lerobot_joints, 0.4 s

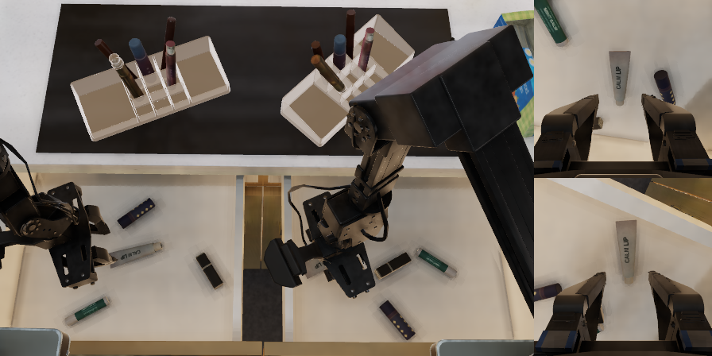R joints 38 55 36 10 -8 -88, 237 -120 -83, 10 5 -99, 90 43 11, 45. L joints 0 57 43 42 -22 -147, 244 233 -83, 7 -25 -97, 96 29 0, 44. Camera -13 -8 810, 39 -1 -92, 1 -100 2
{"right_j1.pos": 38.1, "right_j2.pos": 55.1, "right_j3.pos": 36.4, "right_j4.pos": 9.9, "right_j5.pos": -8.3, "right_j6.pos": -88.3, "right_grip.pos": 67, "left_j1.pos": -0.4, "left_j2.pos": 56.8, "left_j3.pos": 43.0, "left_j4.pos": 41.9, "left_j5.pos": -21.7, "left_j6.pos": -147.2, "left_grip.pos": 67}

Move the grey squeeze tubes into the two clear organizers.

{"right_j1.pos": 37.9, "right_j2.pos": 62.3, "right_j3.pos": 31.2, "right_j4.pos": 8.0, "right_j5.pos": -9.7, "right_j6.pos": -86.7, "right_grip.pos": 53, "left_j1.pos": -1.4, "left_j2.pos": 64.7, "left_j3.pos": 37.8, "left_j4.pos": 37.6, "left_j5.pos": -24.4, "left_j6.pos": -144.1, "left_grip.pos": 69}
